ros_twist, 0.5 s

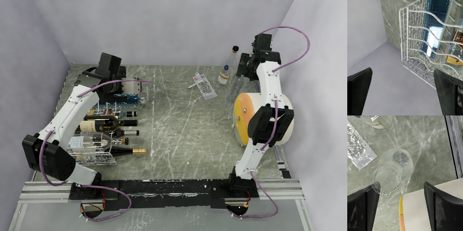R 465 -373 222, 59 -15 -79, -26 -96 -1, 59. L 376 242 261, 66 2 -75, -75 -1 -66, 86. Camera -189 1 931, 52 -4 -85, -1 -100 4

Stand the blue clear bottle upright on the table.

right_twist: {linear: {x: -0.060, y: 0.073, z: 0.059}, angular: {x: 0.14, y: -0.19, z: 0.50}}
right_gripper: {position: 0.060}
left_twist: {linear: {x: 0.000, y: 0.000, z: 0.001}, angular: {x: 0.00, y: 0.00, z: 0.00}}
left_gripper: {position: 0.086}
